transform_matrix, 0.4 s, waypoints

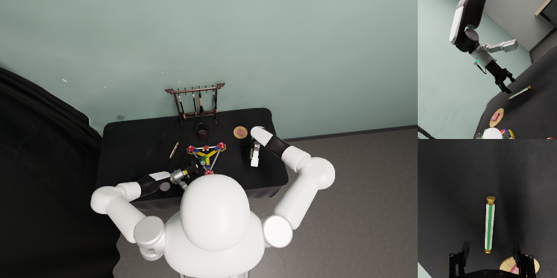R 497 -288 67, 13 -4 -99, 20 98 -1, 67. L 401 39 134, 44 -90 4, -58 -31 -75, 34. Camera 0 -2 1267, 44 0 -90, -5 -100 -2
right matrix: -0.971 0.201 0.129 0.497 0.198 0.980 -0.036 -0.288 -0.133 -0.010 -0.991 0.067; gripper: 0.067
left matrix: -0.687 -0.581 0.438 0.401 -0.308 -0.313 -0.898 0.039 0.659 -0.752 0.036 0.134; gripper: 0.034

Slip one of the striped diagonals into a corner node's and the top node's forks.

right matrix: -0.972 0.198 0.124 0.503 0.196 0.980 -0.028 -0.290 -0.127 -0.003 -0.992 0.014; gripper: 0.030
left matrix: -0.686 -0.581 0.438 0.401 -0.308 -0.313 -0.898 0.039 0.659 -0.752 0.036 0.134; gripper: 0.000
